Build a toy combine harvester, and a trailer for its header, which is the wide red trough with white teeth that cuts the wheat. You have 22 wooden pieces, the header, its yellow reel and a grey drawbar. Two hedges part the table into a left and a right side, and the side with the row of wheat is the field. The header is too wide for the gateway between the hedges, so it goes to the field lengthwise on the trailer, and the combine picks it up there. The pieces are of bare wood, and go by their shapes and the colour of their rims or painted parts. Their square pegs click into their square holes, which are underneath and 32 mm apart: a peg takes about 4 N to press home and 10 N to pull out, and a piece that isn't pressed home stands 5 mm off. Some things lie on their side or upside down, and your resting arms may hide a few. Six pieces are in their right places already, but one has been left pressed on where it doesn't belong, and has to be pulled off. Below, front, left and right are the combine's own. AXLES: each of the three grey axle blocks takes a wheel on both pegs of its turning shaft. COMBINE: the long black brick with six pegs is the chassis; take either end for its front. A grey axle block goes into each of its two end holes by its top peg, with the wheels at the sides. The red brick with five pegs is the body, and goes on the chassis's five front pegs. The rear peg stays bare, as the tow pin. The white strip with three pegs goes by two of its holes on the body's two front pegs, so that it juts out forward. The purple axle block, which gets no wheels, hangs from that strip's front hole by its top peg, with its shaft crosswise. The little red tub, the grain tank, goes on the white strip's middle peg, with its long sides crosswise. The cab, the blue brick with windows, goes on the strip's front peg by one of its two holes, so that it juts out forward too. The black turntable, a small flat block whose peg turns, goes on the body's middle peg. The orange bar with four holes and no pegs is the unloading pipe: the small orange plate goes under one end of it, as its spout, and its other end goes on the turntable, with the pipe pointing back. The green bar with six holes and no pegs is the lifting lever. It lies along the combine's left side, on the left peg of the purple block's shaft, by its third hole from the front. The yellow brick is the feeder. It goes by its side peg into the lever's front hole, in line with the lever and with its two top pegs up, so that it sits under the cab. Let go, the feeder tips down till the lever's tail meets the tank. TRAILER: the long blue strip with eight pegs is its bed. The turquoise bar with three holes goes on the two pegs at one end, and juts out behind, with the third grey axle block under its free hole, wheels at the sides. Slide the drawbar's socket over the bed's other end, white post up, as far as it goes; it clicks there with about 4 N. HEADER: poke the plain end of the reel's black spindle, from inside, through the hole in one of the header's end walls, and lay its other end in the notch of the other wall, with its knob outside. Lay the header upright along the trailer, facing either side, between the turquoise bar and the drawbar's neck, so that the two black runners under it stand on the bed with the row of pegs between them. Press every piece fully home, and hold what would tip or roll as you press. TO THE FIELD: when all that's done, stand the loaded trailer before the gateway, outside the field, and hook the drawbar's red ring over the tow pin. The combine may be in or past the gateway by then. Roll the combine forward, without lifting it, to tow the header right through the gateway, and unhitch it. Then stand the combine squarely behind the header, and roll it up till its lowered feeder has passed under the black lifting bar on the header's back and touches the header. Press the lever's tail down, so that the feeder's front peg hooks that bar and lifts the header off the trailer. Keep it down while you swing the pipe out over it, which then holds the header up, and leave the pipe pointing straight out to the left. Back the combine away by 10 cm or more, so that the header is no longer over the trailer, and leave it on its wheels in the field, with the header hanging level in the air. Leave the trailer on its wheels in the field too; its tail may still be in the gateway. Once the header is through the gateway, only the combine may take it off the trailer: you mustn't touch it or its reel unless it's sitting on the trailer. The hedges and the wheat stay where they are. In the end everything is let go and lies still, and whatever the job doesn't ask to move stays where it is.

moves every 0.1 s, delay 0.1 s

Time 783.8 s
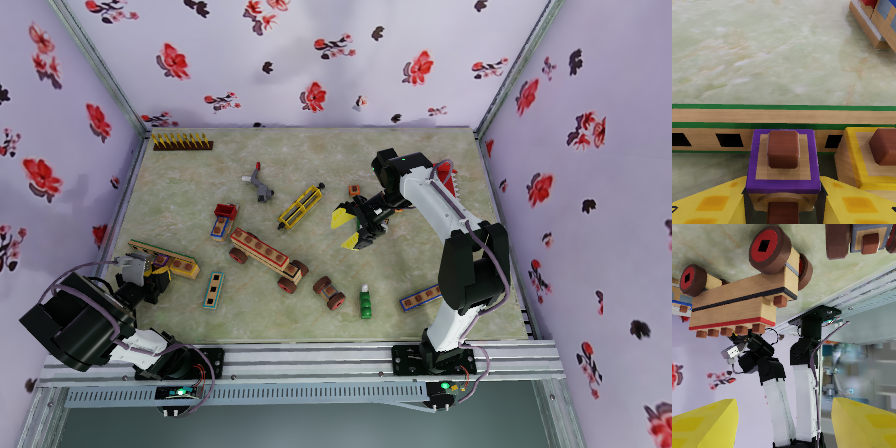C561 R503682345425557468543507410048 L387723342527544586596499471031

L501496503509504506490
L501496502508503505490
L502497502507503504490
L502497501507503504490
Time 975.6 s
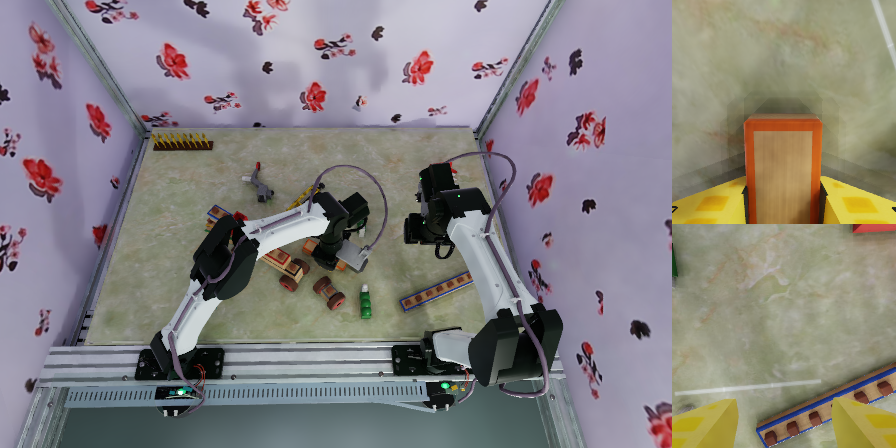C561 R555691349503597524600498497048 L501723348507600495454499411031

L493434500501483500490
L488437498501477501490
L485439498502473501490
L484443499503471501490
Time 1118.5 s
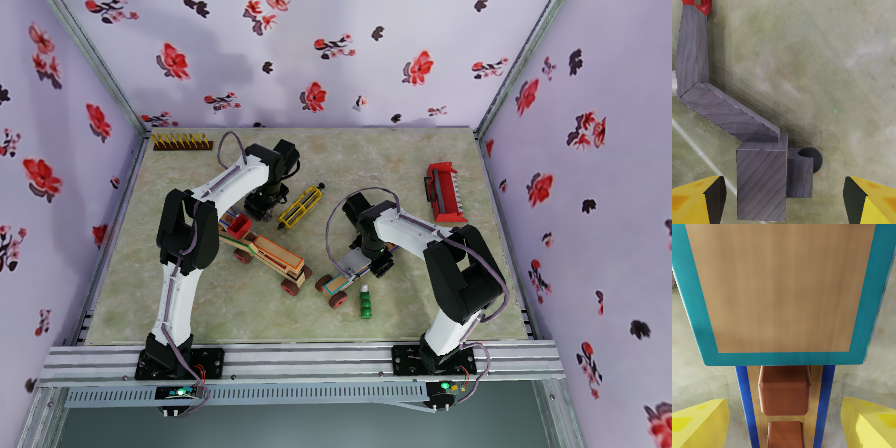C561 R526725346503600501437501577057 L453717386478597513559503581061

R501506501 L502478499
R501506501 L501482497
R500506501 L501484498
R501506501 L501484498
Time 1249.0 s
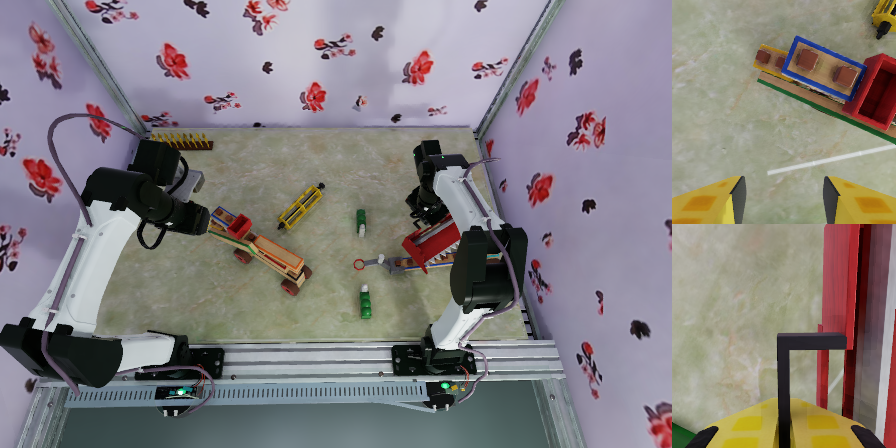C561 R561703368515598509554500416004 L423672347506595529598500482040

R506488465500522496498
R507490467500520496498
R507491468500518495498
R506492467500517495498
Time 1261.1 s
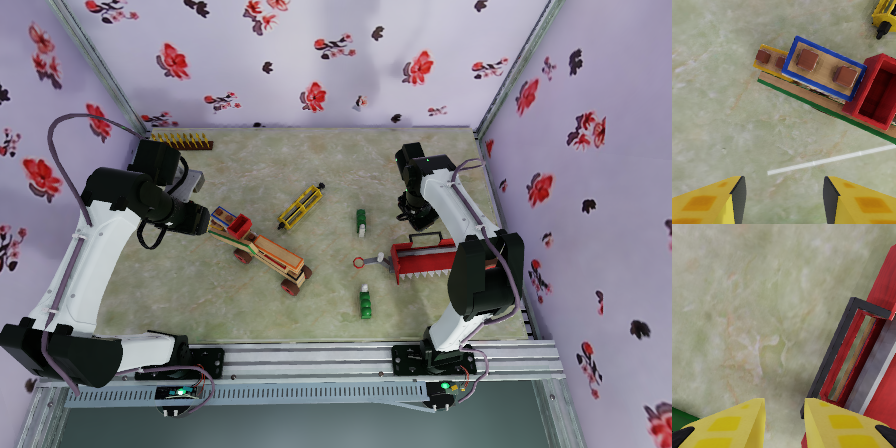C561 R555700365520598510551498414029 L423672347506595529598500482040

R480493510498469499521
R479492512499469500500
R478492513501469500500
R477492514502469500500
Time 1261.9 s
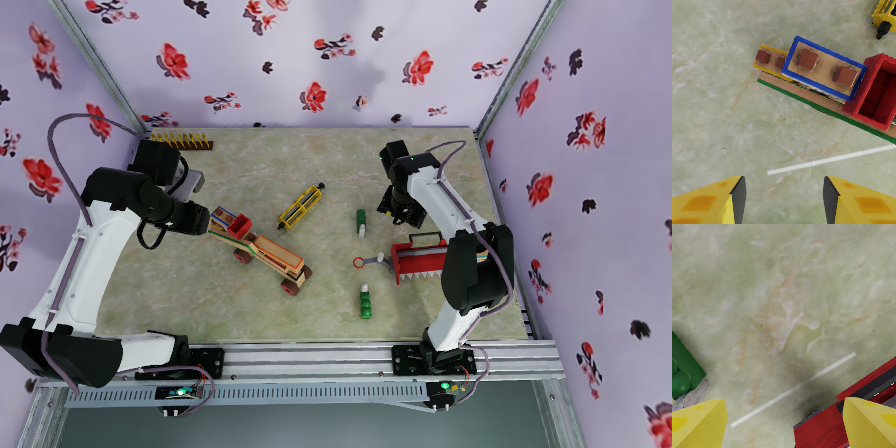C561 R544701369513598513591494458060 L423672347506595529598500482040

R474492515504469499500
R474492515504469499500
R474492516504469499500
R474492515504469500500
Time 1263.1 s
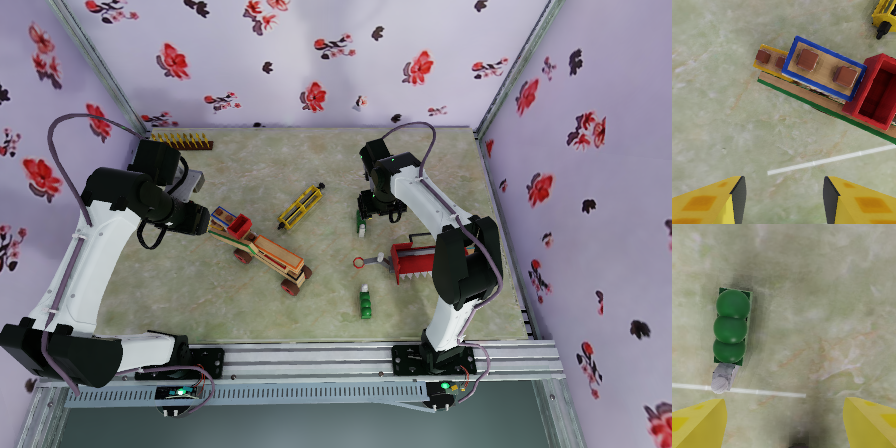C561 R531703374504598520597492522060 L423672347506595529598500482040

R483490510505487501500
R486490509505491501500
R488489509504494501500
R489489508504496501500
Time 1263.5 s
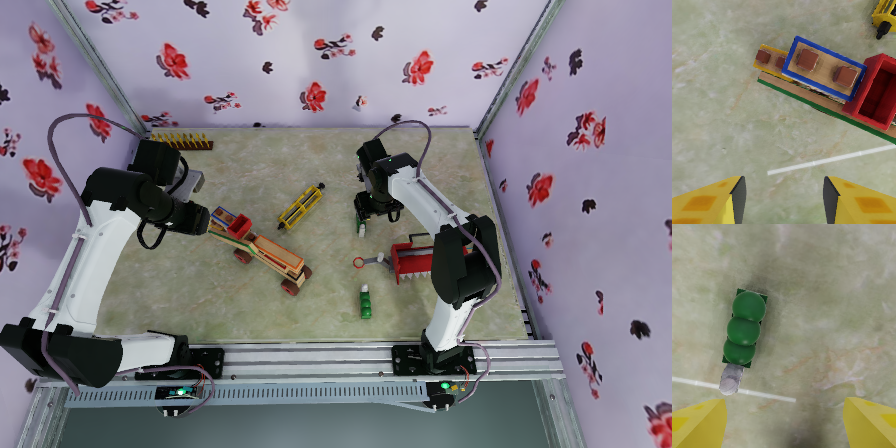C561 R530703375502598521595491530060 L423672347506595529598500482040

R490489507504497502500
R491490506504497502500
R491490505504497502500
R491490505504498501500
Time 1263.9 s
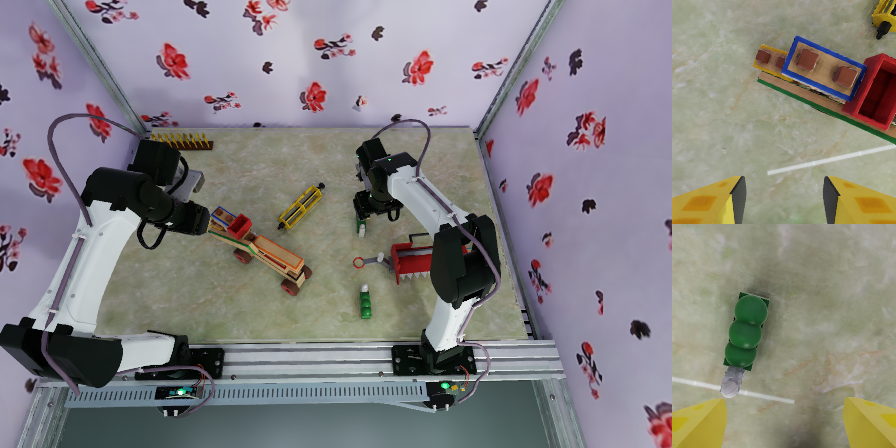C561 R529703375502598521595491531060 L423672347506595529598500482040

R492490505504498501500
R492490505503498501500
R492490505503498502500
R491490505503498502500
R492490505503498501500
R492490505503498501500
R492490505503498501500
R485491507504490501500
R479492508505482500500
R473492510506475500500
R470492512507472500500
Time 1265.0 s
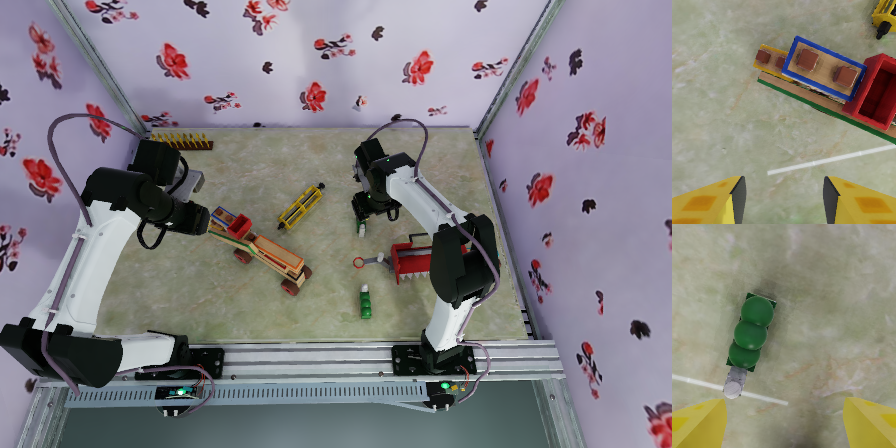C561 R528704375501598522592490539060 L423672347506595529598500482040

R470491513507470500500
R469491513508470500500
R468490513508469500500
R468490512509469499500
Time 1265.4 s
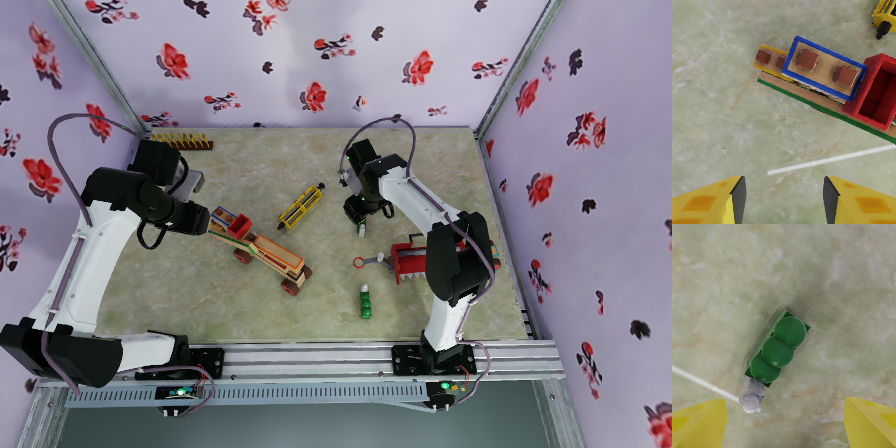C561 R521705377496597524576487564060 L423672347506595529598500482040

R468490512509469499500
R467491511509469500500
R467490512509469500500
R466490511509470500500
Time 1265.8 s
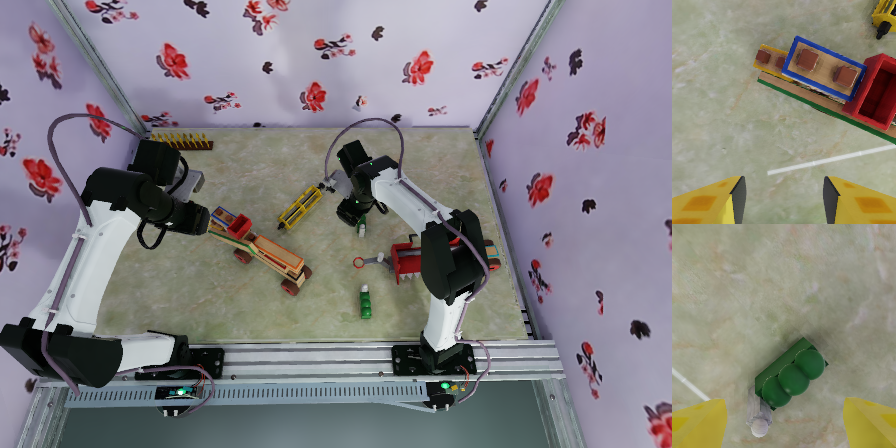C561 R515706378492596526557483580060 L423672347506595529598500482040

R466490511510470500500
R465490510510469500500
R465490509510469500500
R465490509511469500500
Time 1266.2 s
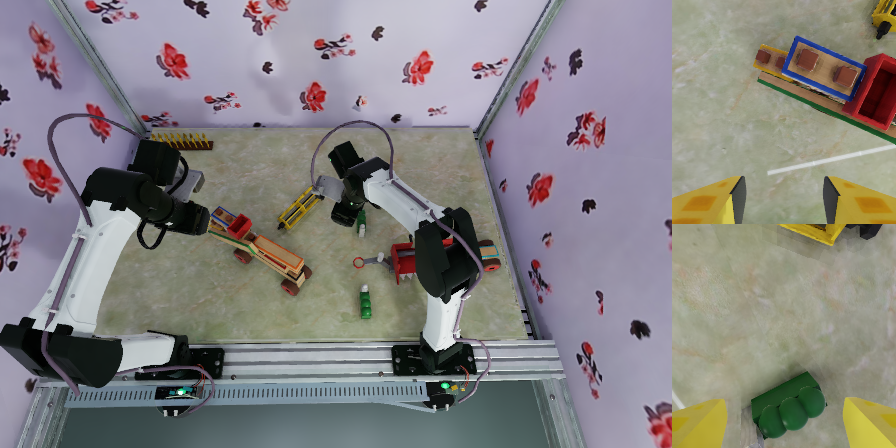C561 R509707379488595527533478592060 L423672347506595529598500482040

R465490508511470500500
R464490508511470500500
R464490508511470500500
R464490508511470501500
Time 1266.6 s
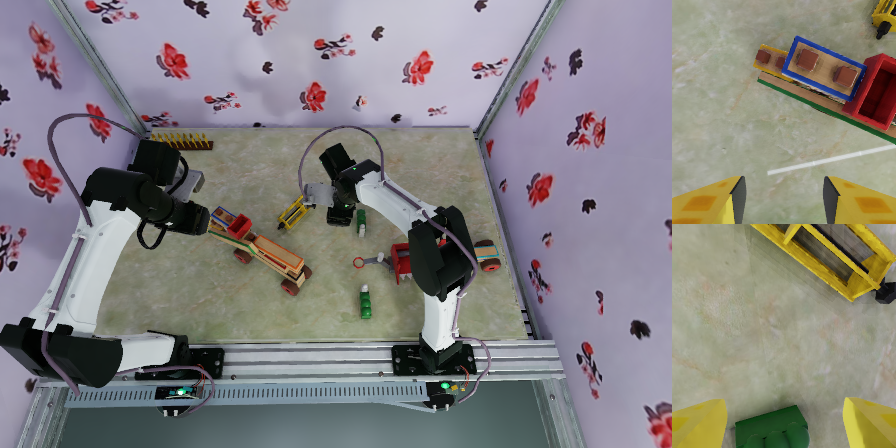C561 R501708380482594529502471596060 L423672347506595529598500482040

R464490507512470501500
R463490506512470501500
R462490505512469501500
R461490505512469501500
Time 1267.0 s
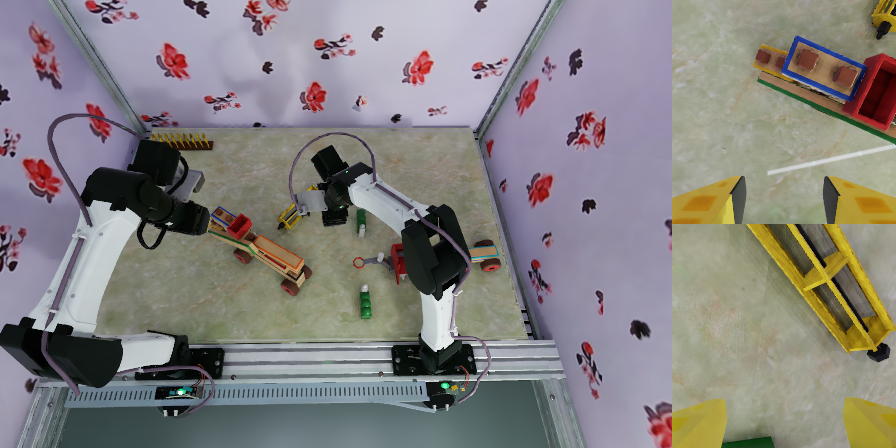C561 R495709380477593529476465591060 L423672347506595529598500482040

R462490504513470501500
R462491504513470501500
R463491503513472501500
R465493503512474501500
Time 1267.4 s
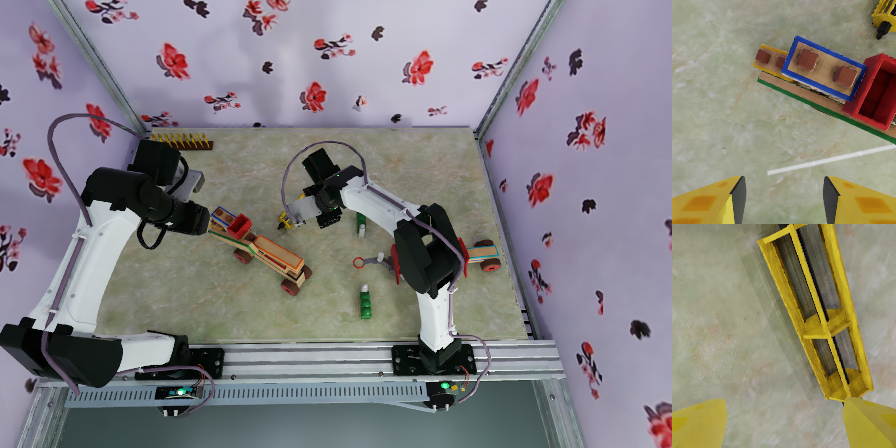C561 R488711380471591529452460578060 L423672347506595529598500482040

R468492504511478502500
R474489504509484503500
R476489505507487504500
R477490504507489504500
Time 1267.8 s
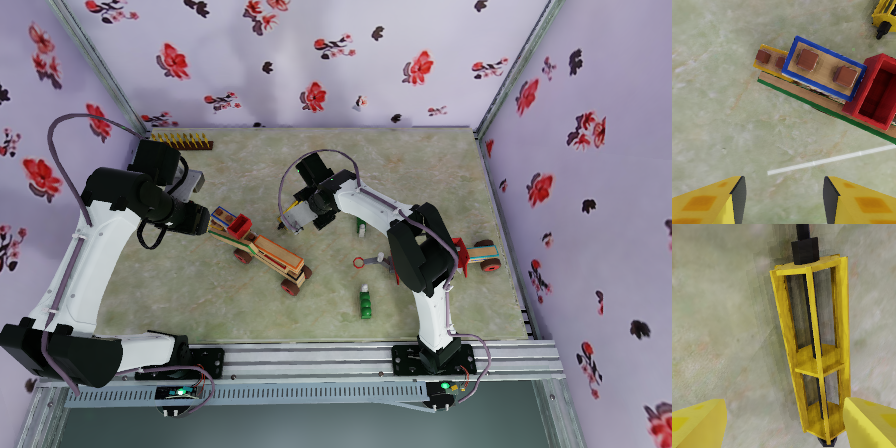C561 R484712380468590530440457567060 L423672347506595529598500482040

R476492504506489504500
R476493502506489503500
R476494502506489503500
R478492502506491504500
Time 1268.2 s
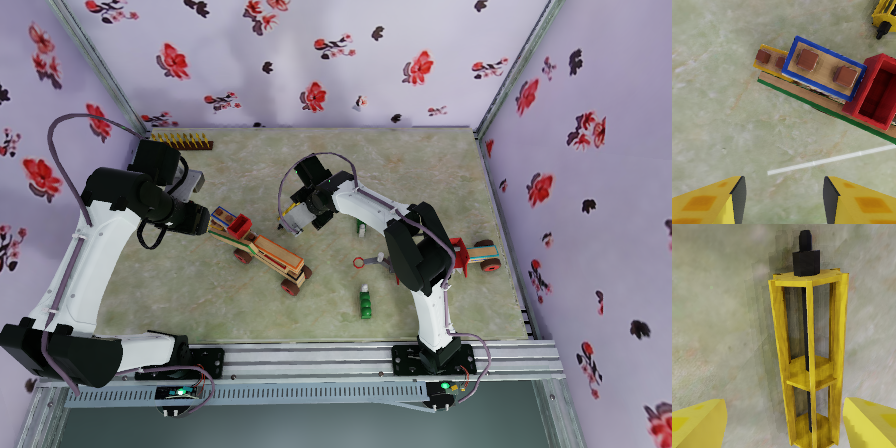C561 R481714380467590529434456560060 L423672347506595529598500482040

R480489503505493504500
R482488503504495504500
R484489502503496504500
R484489502503497504500
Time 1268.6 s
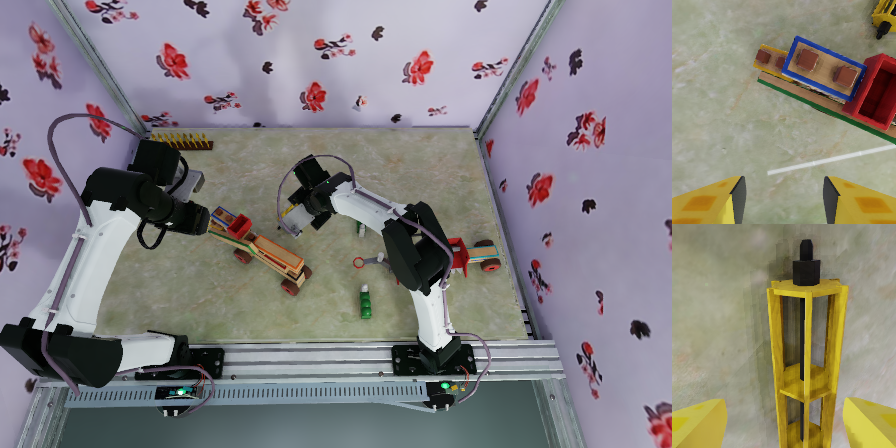C561 R480714380466589530432454557060 L423672347506595529598500482040

R484488502503497504500
R484488502503497504500
R484488502503497504500
R484488502502497504500
R484488502503497504500
R487490501502498504500
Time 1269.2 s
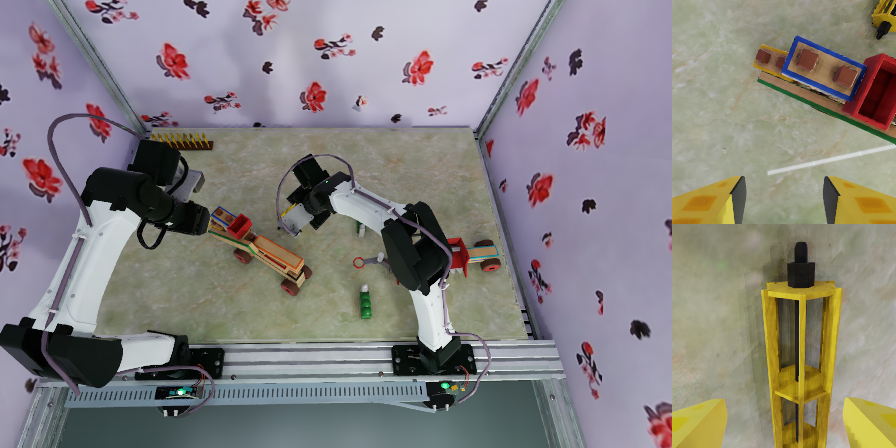C561 R479713381465588530432453556060 L423672347506595529598500482040

R491493499501498503500
R492493500501499503500
R492494500501499503500
R492494500501499503500
R492493500501499503500
R492494500
R492494500
R492494500
R492494500
R492494500
R493494500
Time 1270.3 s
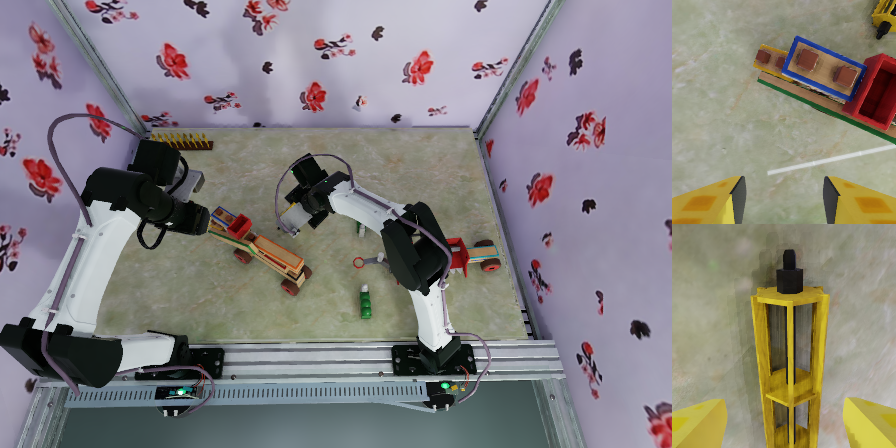C561 R478712381463588531432452556060 L423672347506595529598500482040

R494494500
R496495501
R498496502
R499497501
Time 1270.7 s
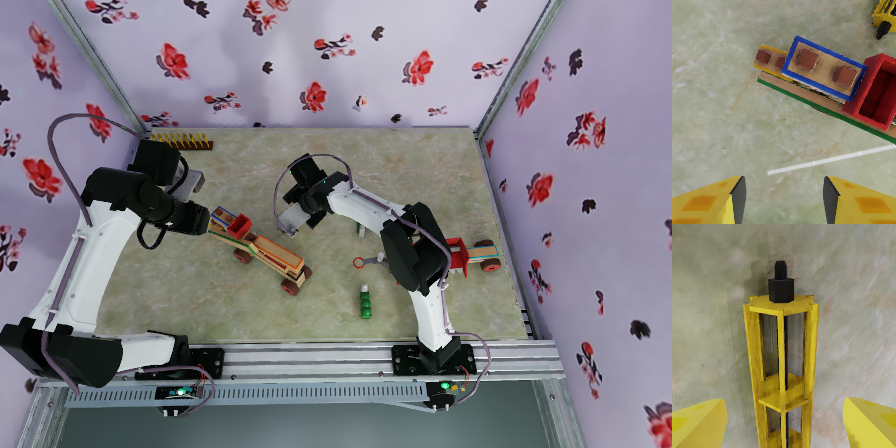C561 R476712380462587530432451555060 L423672347506595529598500482040

R500497501
R500498501
R500498501
R500498501
R500498501
R500498501
R500498501
R500498501
R500498501
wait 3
R498506502
R495514504
R493520505
R493525505
R493523504
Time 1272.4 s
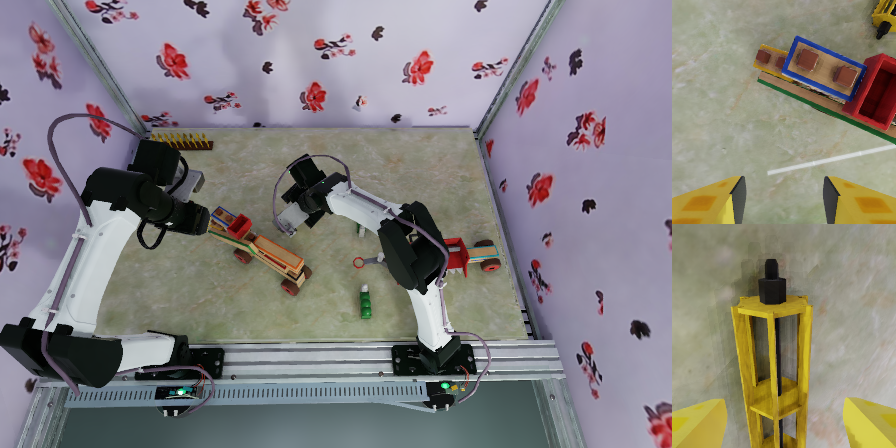C561 R475714382461587531432450554060 L423672347506595529598500482040

R494515503
R494511503
R495510503
R495512503
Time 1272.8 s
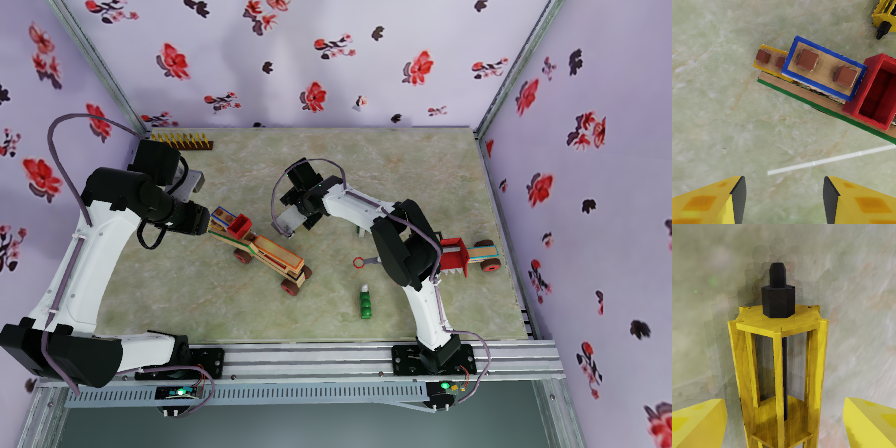C561 R473718383461587531432450554060 L423672347506595529598500482040

R496513502
R497514501
R497513501
R497511501
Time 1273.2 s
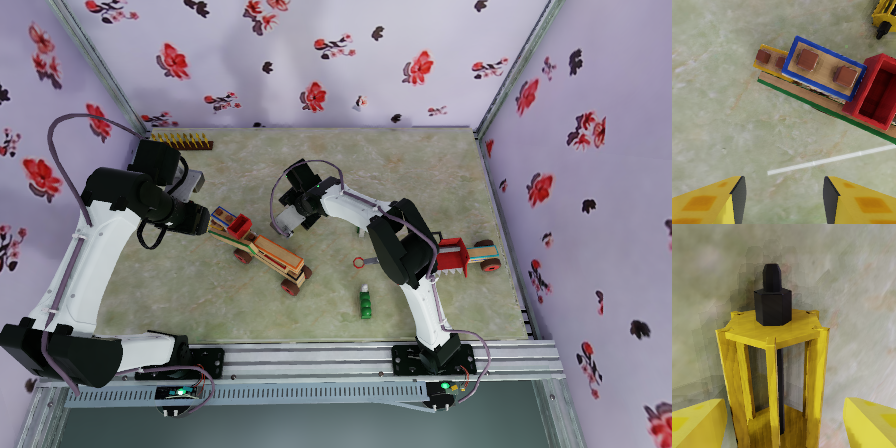C561 R472720384461586531433450554060 L423672347506595529598500482040

R498509500
R499507500
R500506499
R500507499
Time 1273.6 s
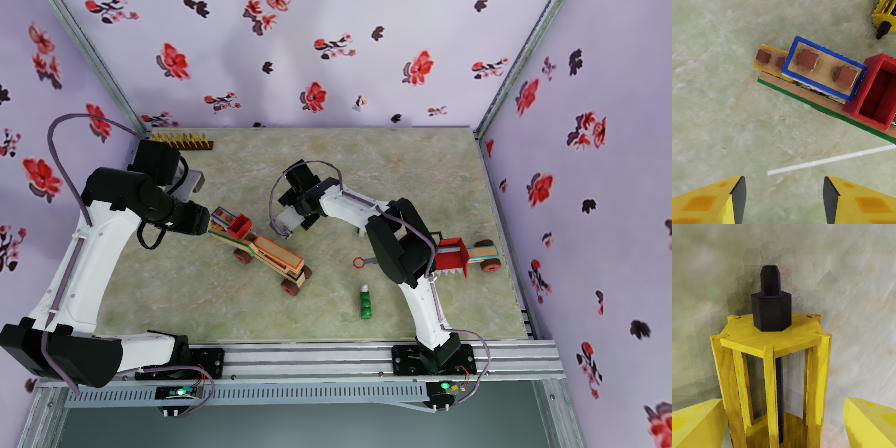C561 R472721384460586531433450554060 L423672347506595529598500482040

R500507499
R500507499
R500507499
R500507499
R500507499
R501507499
R500507499
R501507499
R500506499
R500505499
R501505499
R501505499
R501505499
R501505499
R501505499
R501505499
R501504499
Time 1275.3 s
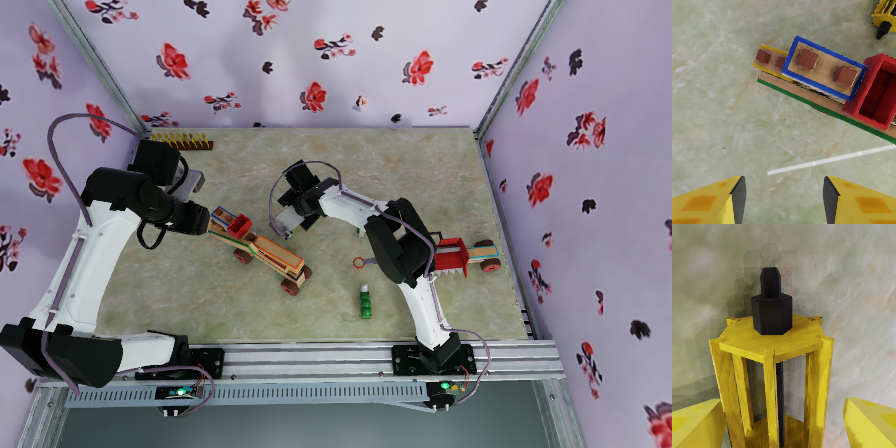C561 R472722384461587531433450554060 L423672347506595529598500482040

R501503499
hold
R502502500
R502502500
R502502500
R502502500
R502502500
R502502500
R502502500
R502501500
R502502500501500499460
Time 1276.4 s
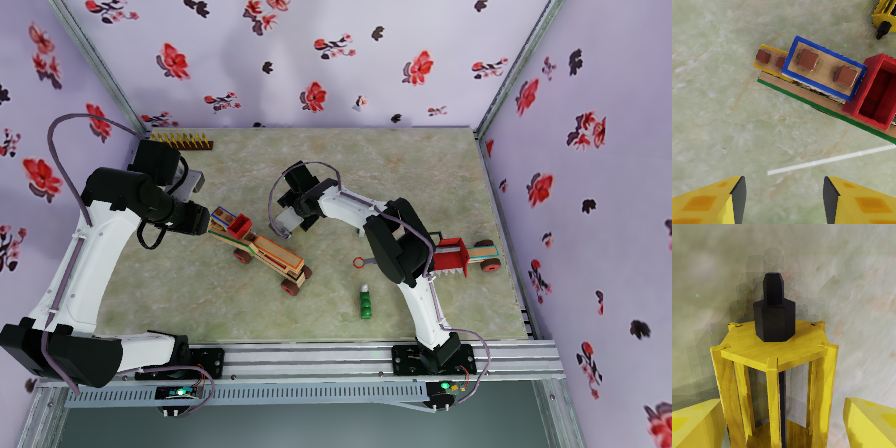C561 R471722384461587531433450554060 L423672347506595529598500482040

R502501500501500499460
R502501500501500499460
R502502499500500499460
R502502499500500499460
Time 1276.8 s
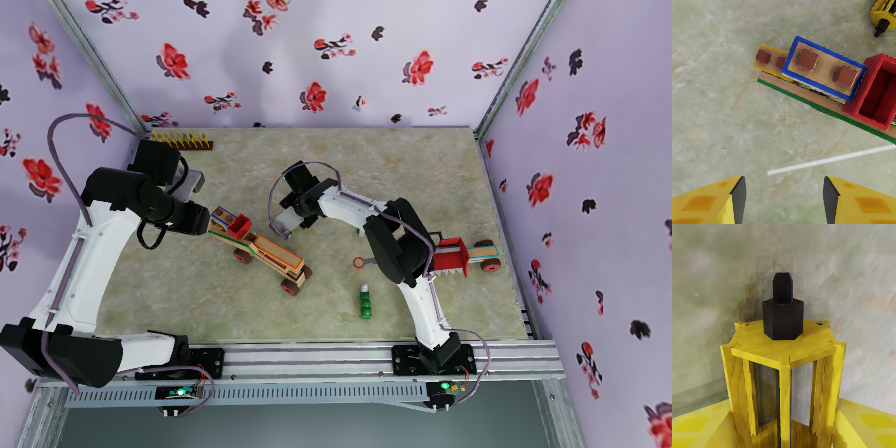C561 R471722384461587531433450554044 L423672347506595529598500482040

R502502499
R502502499
R502502499
R502502499
R502502499
R502502499
R502502499
R501502499
R501502498
R501502498
R501502498
R501502498
R501502498
R501494498
R502487498
R503473498499501500490
R504460498499502500490
R513446498496509502490
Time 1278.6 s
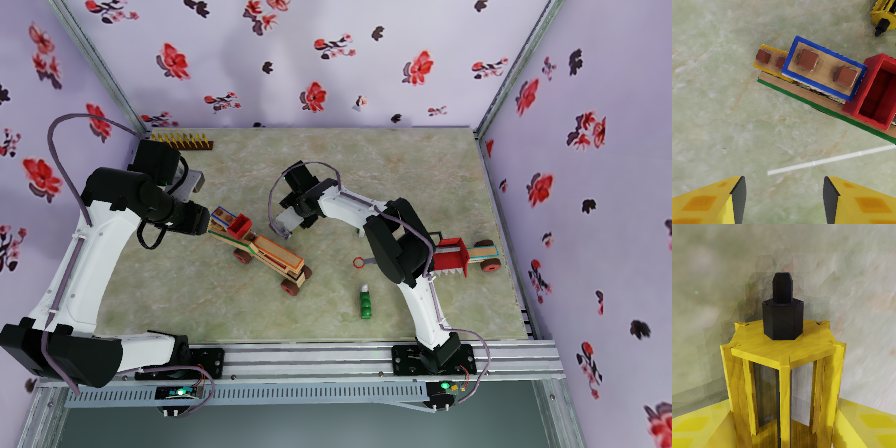C561 R472722384462587531432451555044 L423672347506595529598500482040

R520433499494515504490
R528432498492521506490
R533435499491524507490
R538446499489527507490
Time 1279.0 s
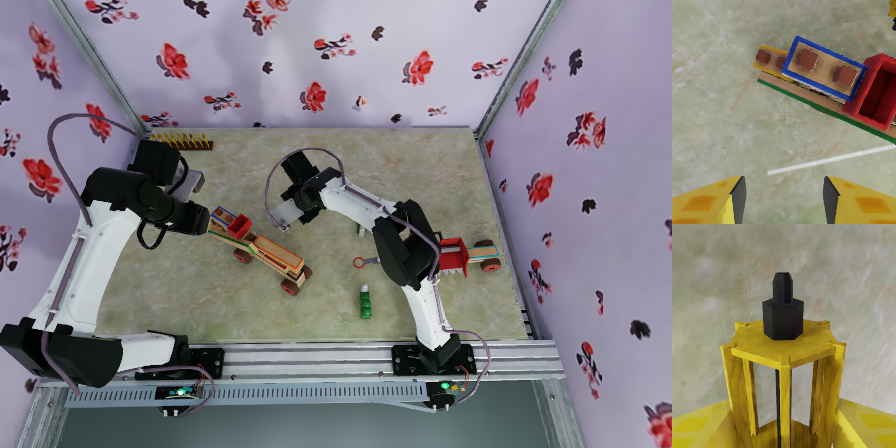C561 R474711383464588530440454565044 L423672347506595529598500482040

R540455498488528506490
R538460495487528507490
R536459494488527507490
R535458494489527508490
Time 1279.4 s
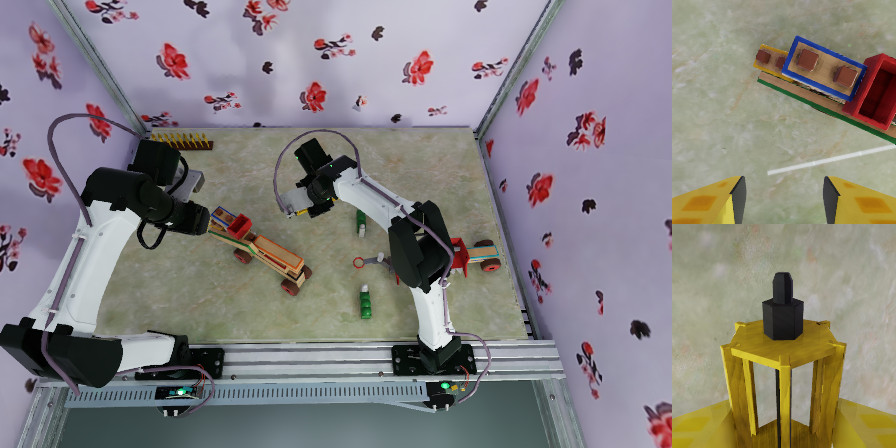C561 R484705383469591528461461583044 L423672347506595529598500482040

R534458493490527508490
R533460492490528509490
R532462490490528509490
R532465488490528509490
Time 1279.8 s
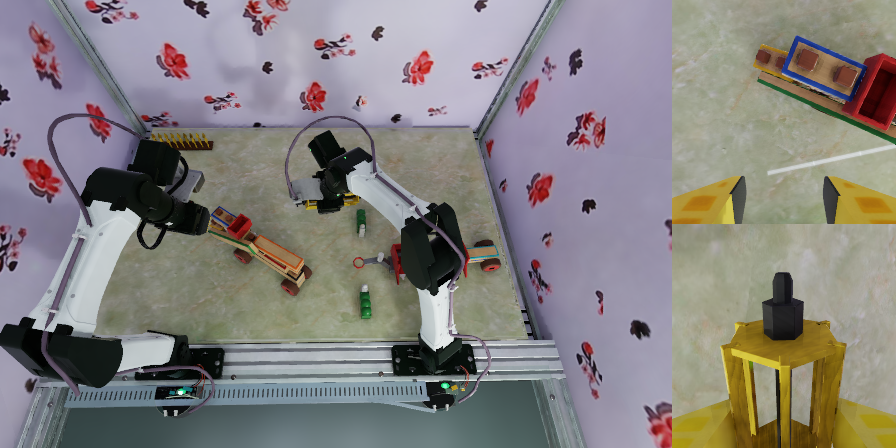C561 R493700383473592527485468594044 L423672347506595529598500482040

R533468486489528509490
R533472484488527508490
R533475483488527508490
R532478481488528508490
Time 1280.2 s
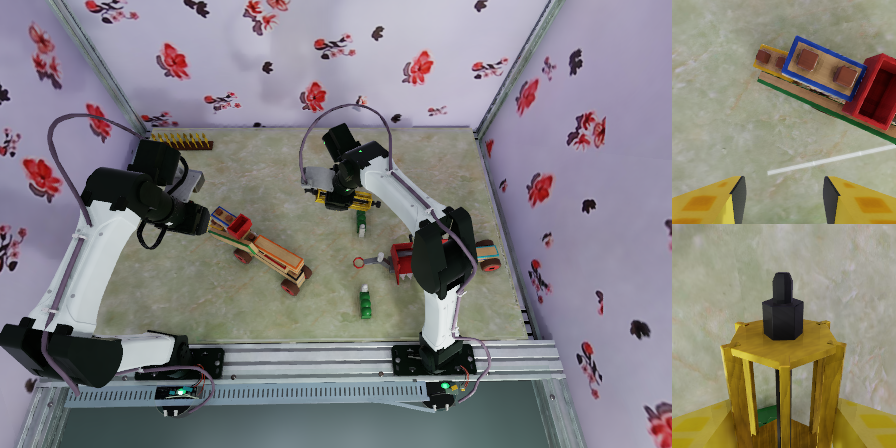C561 R501695382474593527513476596044 L423672347506595529598500482040

R532479480488528508490
R531478480488528508490
R531477480489528508490
R530479479489528508490
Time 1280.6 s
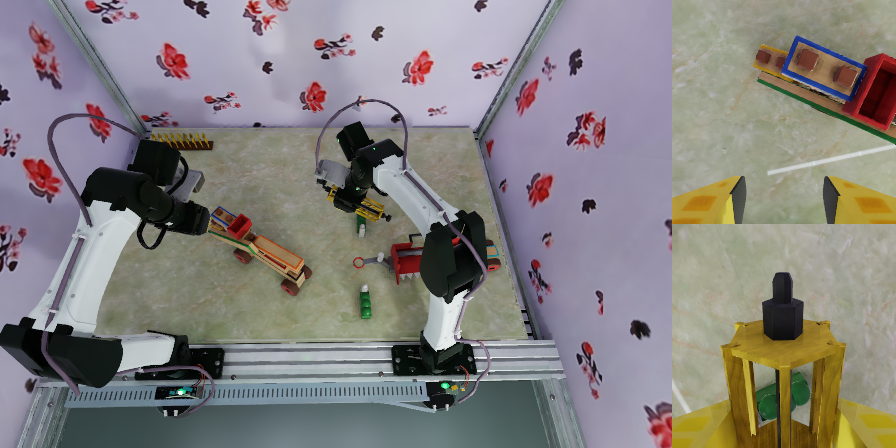C561 R509693380477594524539486591044 L423672347506595529598500482040

R529480478489528508490
R521481481491520506490
R520482482492519506490
R518483482492517506490
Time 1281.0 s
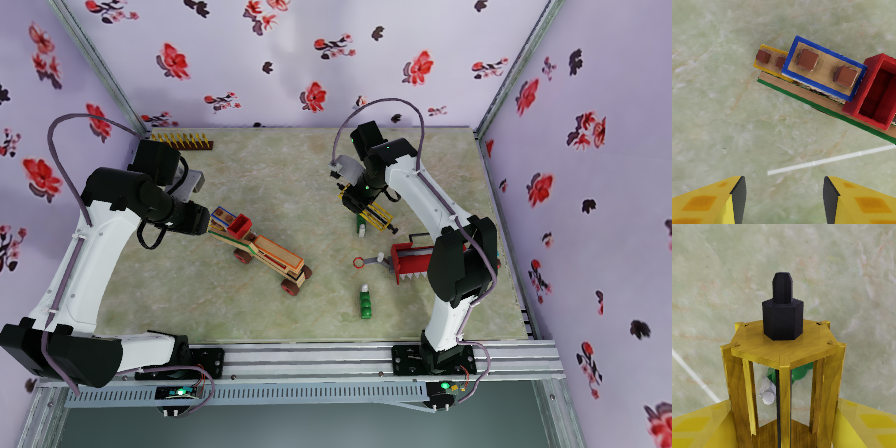C561 R516692377479595522560495580044 L423672347506595529598500482040

R519482482493517506490
R516481484495513505490
R514482483495512505490
R513483483495511504490
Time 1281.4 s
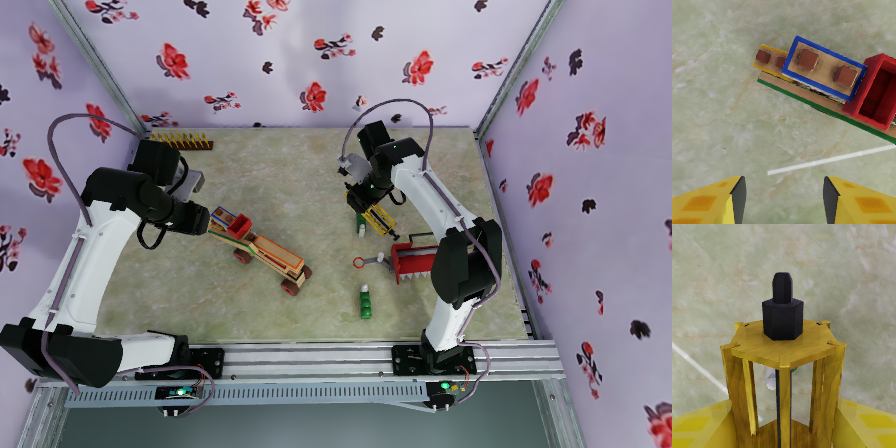C561 R519691376480596520571500570044 L423672347506595529598500482040

R515484483495512504490
R516484483495512504490
R516484483495513504490
R513484485496510504490
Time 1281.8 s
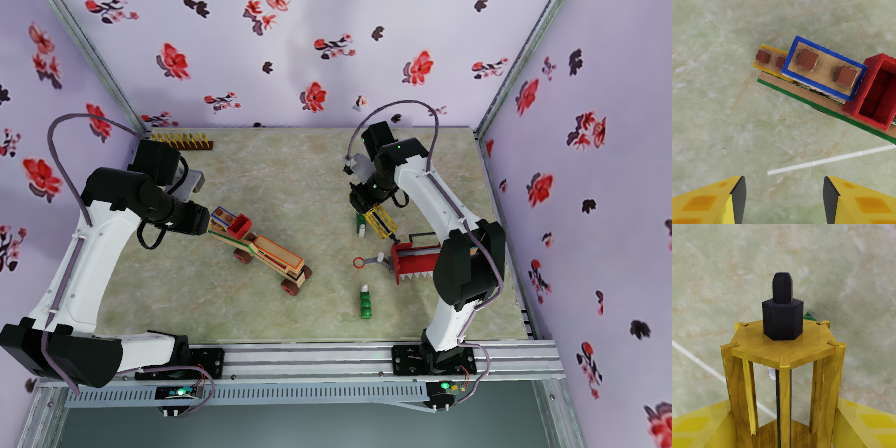C561 R522691374480596519577503564044 L423672347506595529598500482040

R509484486497506504490
R508485487498504504490
R507485487499503503490
R507484488499502503490
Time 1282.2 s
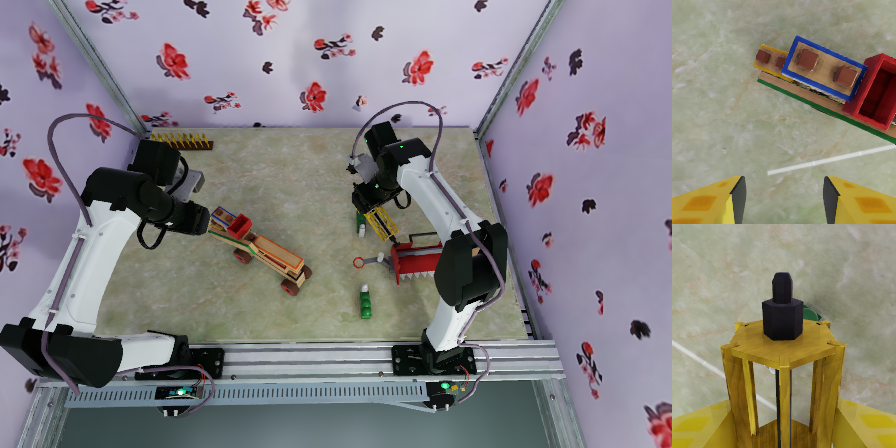C561 R523691374481596518580505559044 L423672347506595529598500482040

R506483489499502503490
R506483489499502503490
R506483489500502503490
R506483489500502503490
R506483490500501503490
R506484489499501503490
R506484489499501503490
R506484490499501503490
R506484490500501503490
R506484490500501503490
R506484490500501503490
R500500500500500500490
hold
hold
hold
hold
R500500500
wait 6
R501498498
R502495496
R503492494500501501490
R504490492
R505487490499501502490
R506484489
R512484486497509504490
R518484484495516505490
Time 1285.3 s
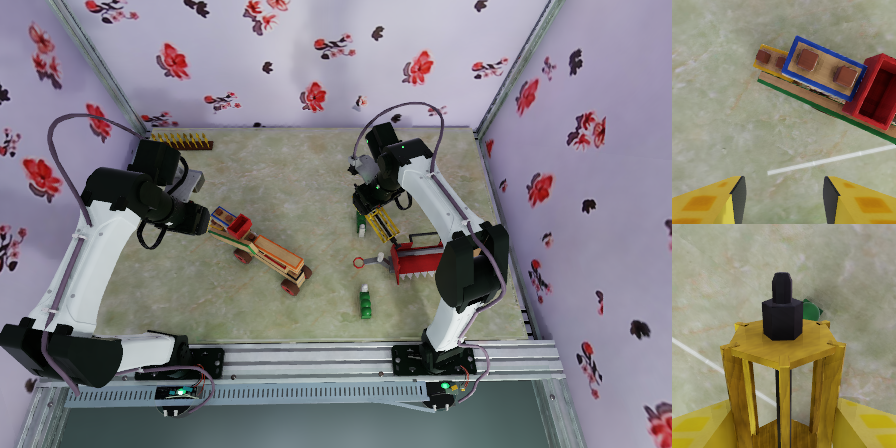C561 R524690373481597517581506558044 L423672347506595529598500482040

R522485482494523505490
R522489480492526505490
R521492478491527505490
R520493479490527505490
